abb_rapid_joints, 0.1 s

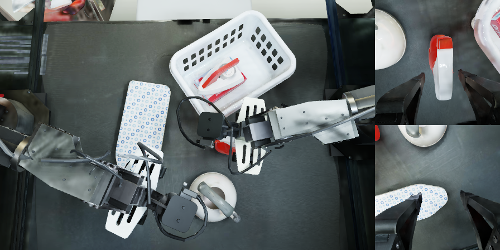R joints -24 6 1 0 70 2, 167 -73 183, 9 18 -98, 91 -41 1, 52. L joints 11 -1 23 -3 60 19, 63 121 114, -2 -14 -99, -99 13 0, 48. Camera 146 5 773, -19 0 -98, 1 100 -1
T_ROB_R: MoveAbsJ [-23.9,6.3,0.8,0.1,70.5,1.5], vmax, fine, tool0;
T_ROB_R: g_MoveTo 51.9;
T_ROB_L: MoveAbsJ [11.1,-0.5,22.8,-2.9,60.2,19.1], vmax, fine, tool0;
T_ROB_L: g_MoveTo 48.0;

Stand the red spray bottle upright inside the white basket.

T_ROB_R: g_MoveTo 53.2;
T_ROB_L: MoveAbsJ [10.5,-0.6,22.9,-2.9,60.2,19.1], vmax, fine, tool0;
T_ROB_L: g_MoveTo 4.9;
